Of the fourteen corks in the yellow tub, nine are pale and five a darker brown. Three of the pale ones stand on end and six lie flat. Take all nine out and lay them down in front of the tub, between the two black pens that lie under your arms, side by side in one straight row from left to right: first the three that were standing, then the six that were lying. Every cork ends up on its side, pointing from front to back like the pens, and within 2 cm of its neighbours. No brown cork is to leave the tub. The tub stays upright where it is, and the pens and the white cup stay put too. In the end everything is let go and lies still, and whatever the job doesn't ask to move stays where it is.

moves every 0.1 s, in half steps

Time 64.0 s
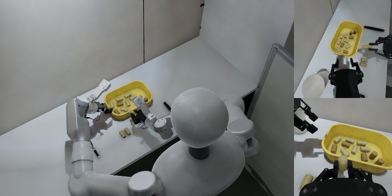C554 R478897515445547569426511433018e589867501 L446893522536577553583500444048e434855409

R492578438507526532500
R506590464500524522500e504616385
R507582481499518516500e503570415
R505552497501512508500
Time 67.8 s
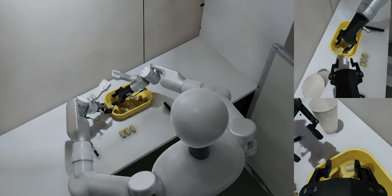C554 R452899540426567494503494400047e572849507 L446893522536577553583500444048e434855409

R492500523501494496500
R498500512
R501500506
hold
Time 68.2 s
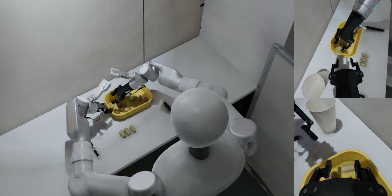C554 R452899542427568492505494400047e568846506 L446893522536577553583500444048e434855409

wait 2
R494516509
R488532514500502498500
R486562514
R488580512501502496500
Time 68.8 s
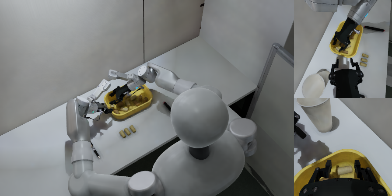C554 R449904544427568493505495400047e562847504 L446893522536577553583500444048e434855409

R497576506
R500556500
R504534501
R502522498
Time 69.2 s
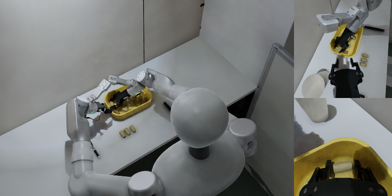C554 R449916545428570494504495400047e554850498 L446893522536577553583500444048e434855409

R500510500500500500484
R500506498500500500484
R502504498500500500489
R502504500500500500492
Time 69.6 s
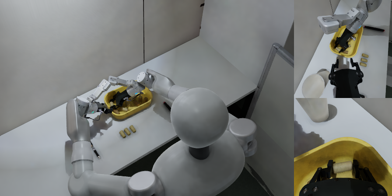C554 R449917544428569494504495400040e554850498 L446893522536577553583500444048e434855409

R502492502500500500492
R502482502500500500492
R506438499
R511400496
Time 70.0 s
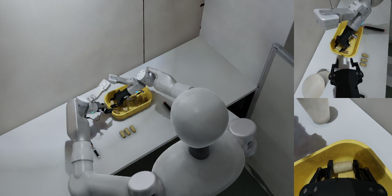C554 R450910544429570494504495400040e561849502 L446893522536577553583500444048e434855409

R533402471
R554428444
R577464421
R585480410
